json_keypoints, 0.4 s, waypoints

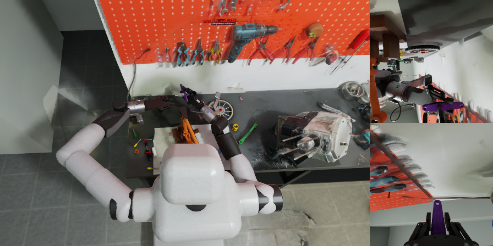R 579 10 204, 72 68 15, -6 27 -96, 25. L 520 75 190, 23 -96 -16, 97 22 3, 21. Camera -117 42 1152, 47 -3 -88, -5 -100 1
{"right": {"points": [492.6, -71.5, 186.7, 580.2, 4.1, 225.9, 577.3, 16.4, 182.6]}, "left": {"points": [492.4, 190.4, 209.0, 539.5, 79.6, 190.6, 499.6, 70.5, 189.4]}}

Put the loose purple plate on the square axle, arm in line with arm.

{"right": {"points": [377.6, -135.7, 191.1, 454.1, -46.8, 218.1, 457.6, -46.0, 198.4]}, "left": {"points": [436.4, 186.1, 210.3, 472.0, 84.5, 153.3, 430.2, 81.1, 148.8]}}
